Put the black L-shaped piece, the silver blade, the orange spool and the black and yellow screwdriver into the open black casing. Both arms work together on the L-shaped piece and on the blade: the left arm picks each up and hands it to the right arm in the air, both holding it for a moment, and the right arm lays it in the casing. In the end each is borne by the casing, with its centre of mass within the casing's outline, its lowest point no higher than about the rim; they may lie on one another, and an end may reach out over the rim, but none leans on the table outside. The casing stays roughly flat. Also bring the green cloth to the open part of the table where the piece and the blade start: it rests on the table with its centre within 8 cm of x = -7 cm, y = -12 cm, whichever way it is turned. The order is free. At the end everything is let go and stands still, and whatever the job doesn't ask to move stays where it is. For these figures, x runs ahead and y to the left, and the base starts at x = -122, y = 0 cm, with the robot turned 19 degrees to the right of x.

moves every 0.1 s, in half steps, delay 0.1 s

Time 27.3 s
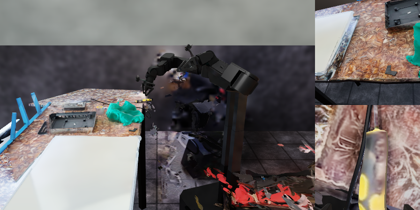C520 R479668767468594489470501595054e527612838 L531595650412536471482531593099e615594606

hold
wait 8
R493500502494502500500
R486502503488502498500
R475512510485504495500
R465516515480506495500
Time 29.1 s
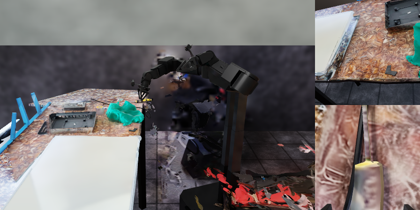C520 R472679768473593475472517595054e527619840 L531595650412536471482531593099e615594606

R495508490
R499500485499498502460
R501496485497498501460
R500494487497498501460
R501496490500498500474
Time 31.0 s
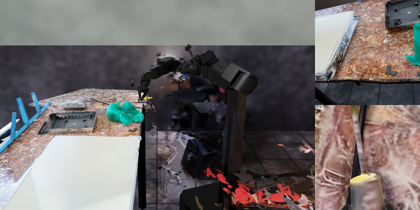C520 R472676767475594476473517595026e526619839 L531595650412536471482531593099e615594606

R488390474500502506490
R482398445504502508490
R474406423504504512490
R471424403509508512490
R469432396511512510490
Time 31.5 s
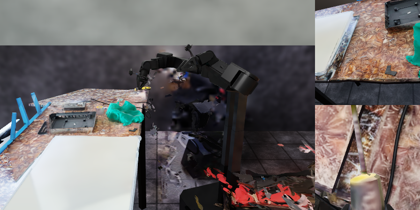C520 R469654755469593479475514596026e522608829 L531595650412536471482531593099e615594606

R466436386511512510490
R464434387511512510490
R465440407511512510490
R466444422509514510490
R471458451506512508490e509448420
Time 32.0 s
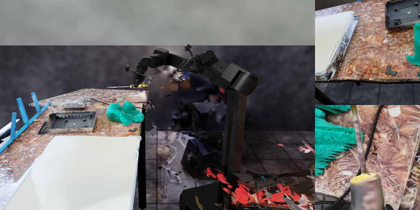C520 R464641727462592490481503598026e513596798 L531595650412536471482531593099e615594606

R474468472504510508490e513456445
R479476499504508506490
R485484507501506503490
R490490511
R490490509
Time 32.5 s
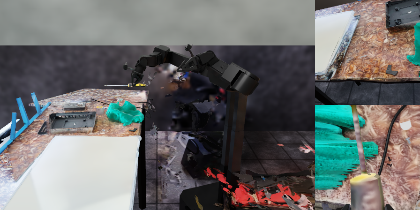C520 R462637719460591493485501599026e514590787 L531595650412536470481531593099e615594606

R490490509
R492490510
R494490506
R496492505
R497496503
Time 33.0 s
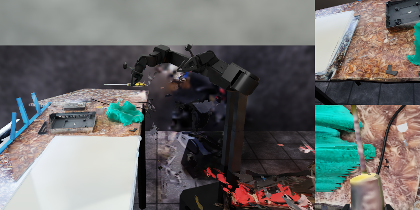C520 R461636720459591494486500599026e515589787 L531595650412536470481531593099e615594606

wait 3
B506500502
B511500504
B515500505
B519499505
B520499506
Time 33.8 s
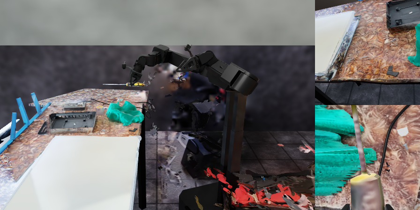C520 R459636719458591494486500599026e513589786 L530595649412536470481531593099e614594605

B520499507
B520499507
B520499507
B520499507
B520499507
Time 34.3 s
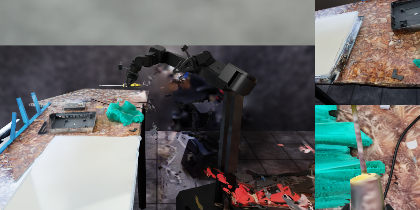C520 R453636714459591493484500599026e506589782 L526595645412536469479531593099e611594603

B520499507
B520499507
B520499507
B520499507
B520499507
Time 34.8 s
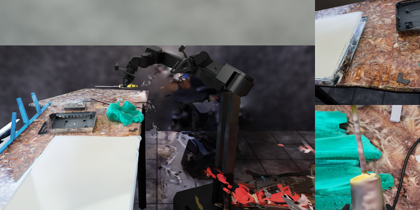C520 R449636710459591492483500599026e501589778 L522595641413536467478531593099e608594600

B520499507
B520499507
B520499507
B520499507
B520499507
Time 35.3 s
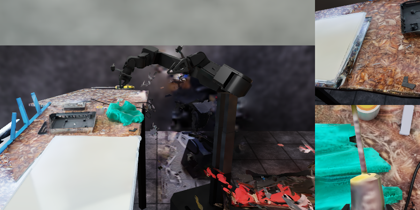C520 R443636704459591492481500598026e494589773 L518595637413536466476531592099e604594598

B520499507
B520499507
B520500507
B520500507
B520500507
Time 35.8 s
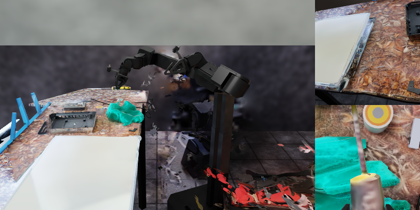C520 R438636699459591491479500598026e488589770 L514595634414536464475531592099e601594596

B520500507
B520500507
B520500507
B521500507
B521500507
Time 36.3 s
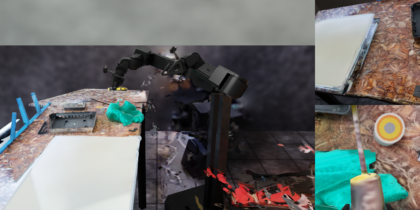C520 R433636693459591490477500597026e481589764 L510595629415536462473531591099e598594593

B521500507
B520500507
B520500507
B520500507
B520500507
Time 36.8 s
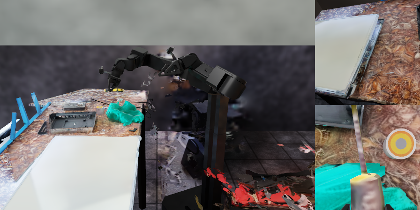C520 R428636688459591489476500597026e475589760 L506595625415536461471531591099e594594590

B520499507
B520499507
B520499507
B520500507
B520500507
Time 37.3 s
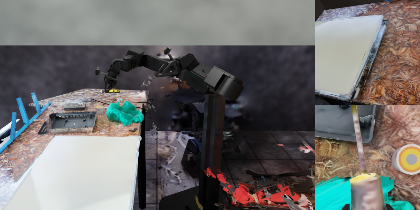C520 R423636682460591489474500597026e469589755 L503595621416536459470531590099e591594588

B520500507
B520500507
B520500507
B521500507
B521500507
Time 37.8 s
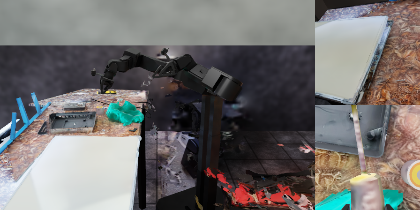C520 R419636677460591488472500596026e463589751 L500595617417536458468531590099e589594586

B521500507
B520500507
B520500507
B520500507
B520500507
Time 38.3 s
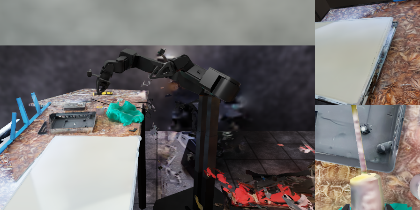C520 R414636671460591487471500596026e458589746 L496595613417536457467531589099e586594583

B520500507
B520499507
B520499507
B520499507
B520500507
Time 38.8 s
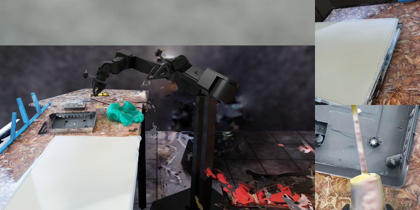C520 R410636665460591487469500595026e451589740 L492595608418536455465531588099e583594580

B521500507
B521500507
B521500507
B521500507
B520500507
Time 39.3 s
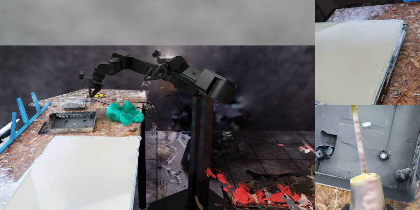C520 R405636659461591486467500594026e446589735 L489595603419536454463531588099e580594577

B520500507
B520500507
B520500506
B520499507
B515500505
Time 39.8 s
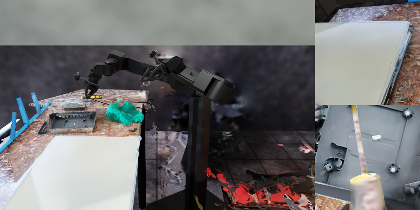C520 R401636653461591485466500594026e440589730 L486595599420536452462531587099e577594574

B510500503
B506500501
hold
hold
hold
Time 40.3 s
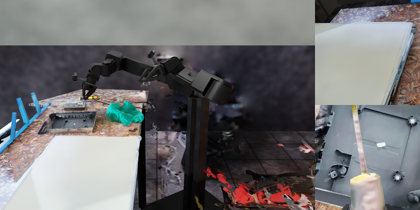C520 R399636650461591485465500594026e437590727 L484595597420536452461531587099e575594572

hold
R496508500
R491518499
R481540497
R472560496
R462580497
R456582495
R457582494498504499490
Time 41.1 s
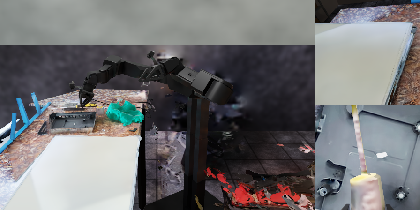C520 R393649649461591485464499593026e434597725 L484595597420536452461531587099e575594572

R461578494
R471566493
R480556490
R493538486
R501528487
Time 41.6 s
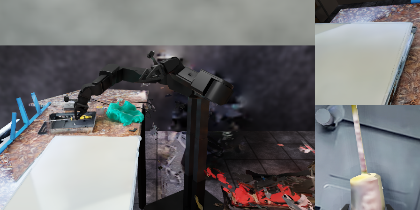C520 R384667650461591486466500594026e431609723 L484595597420536452461531587099e575594572

R506514487
R506508487
R505502489
R505498489
R505498489
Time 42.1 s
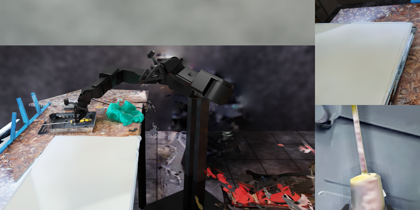C520 R384671650461591486466500594026e431612723 L484595597420536452461531587099e575594572

R505498489
R505498489
R505498489
R504498490
R502498494
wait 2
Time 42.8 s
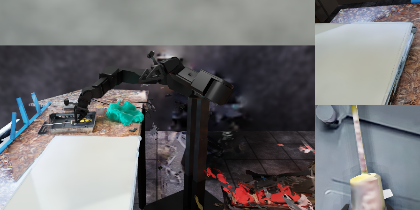C520 R385670648461591485466500594026e431612722 L484595597420536452461531587099e575594572

hold
R501500498500502500518
R500500500500502500518
R501498498500500500517
hold
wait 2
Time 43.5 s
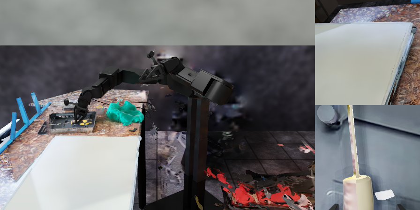C520 R385670648461591485466500594043e431612722 L484595597420536452461531587099e575594572

hold
R502488501
R501478503
R501454503
R498428503
R505414518499496502509
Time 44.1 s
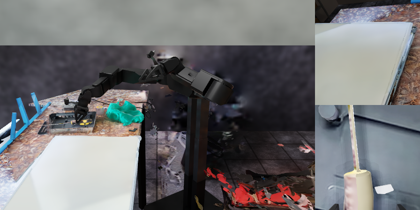C520 R386667648462592486466501594043e431610723 L484595597420536452461531587099e575594572

R515422536501494498509
R530446569505490496513
R534462595504488493508
R551480613505484492511
R559488619505482492508
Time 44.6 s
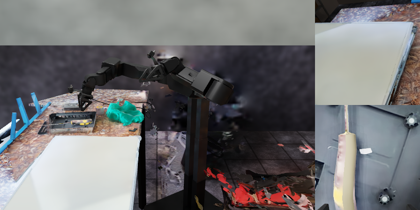C520 R393653659467593484458500591060e432600736 L484595597420536451461531587099e576594572

R569494618508480488512
R570496616508478488508
R569494615506480490509
R567496617506482490506
R558508602505484492500
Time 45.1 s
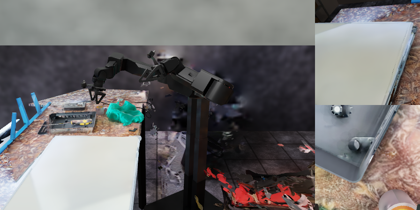C520 R408652685478597485443500582075e435598763 L484595597420536451461531587099e575594572

R547520585504486493500e536492585
R533530559504490493500e525492554
R520528543502496497500
R509528523
R505528515
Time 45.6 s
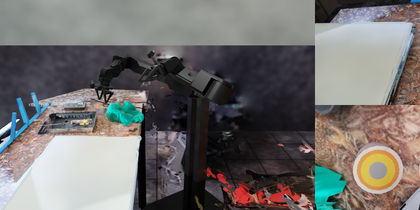C520 R416657699483598486436500577077e441597778 L484595597420536452461531587099e575594572

R502522511
R504514512
R502506511
R502504511e504492505
R502504511e504492505
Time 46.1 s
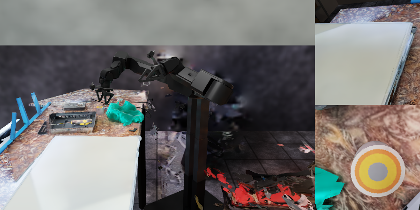C520 R416660699484598486436501577077e441598779 L484595597420536452461531587099e575594572

R501500510
R500494504
R500496504
R501496503
hold
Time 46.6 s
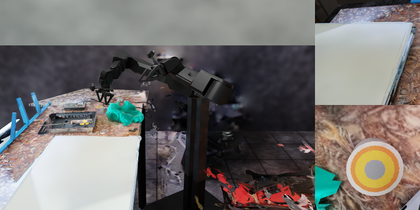C520 R416660701485598486436501577077e441598779 L484595597420536452461531587099e575594572

hold
hold
hold
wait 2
R496504500 L496510507502502494500
R490510496 L494524513505504489500
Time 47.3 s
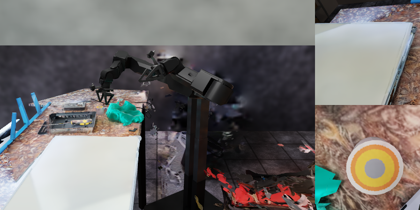C520 R416660701485598486436501577077e441598779 L484595597420537452461531587099e575594573

R483522494 L489550529509508475495
R475532491 L484570544513512465495e471466512
R474544488 L474592559516516456490e451462516
R475548487506500499500 L478592560511514453492
R482540484 L476596568515518450491
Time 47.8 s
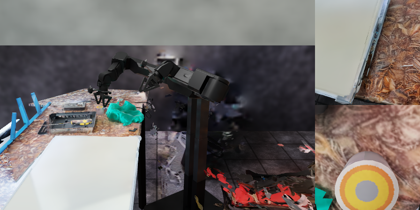C520 R412665700485598485437502577077e440600778 L482611605431563463476529593090e569591574

R488534485 L473608564517518447500
R493524488 L474614559521514445493e415494517
R496520491 L473610561520514446495e411490524
R498514489503498499495 L473600554515514450493
R498510489503498499495 L474606559519514448500
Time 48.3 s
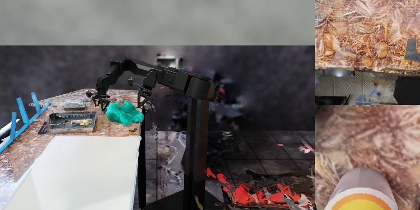C520 R410670699485598486437501577077e438602776 L478635619461590482500520598079e552589577

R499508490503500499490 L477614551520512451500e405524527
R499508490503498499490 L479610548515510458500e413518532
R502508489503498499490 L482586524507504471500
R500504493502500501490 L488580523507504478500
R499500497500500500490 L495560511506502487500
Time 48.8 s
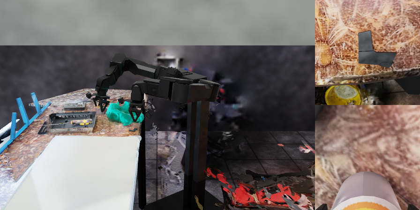C520 R410672698485598487436501577059e437602774 L473661631496600498515502599075e531595583

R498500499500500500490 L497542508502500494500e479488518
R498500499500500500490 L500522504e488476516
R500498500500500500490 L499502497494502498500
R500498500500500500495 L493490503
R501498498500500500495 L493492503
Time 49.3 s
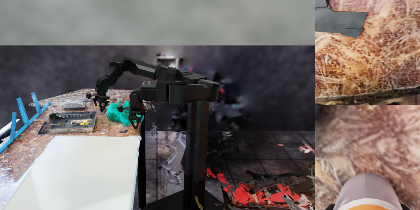C520 R410672698485598487436501577048e437602774 L473669632501600501515499599075e527596584

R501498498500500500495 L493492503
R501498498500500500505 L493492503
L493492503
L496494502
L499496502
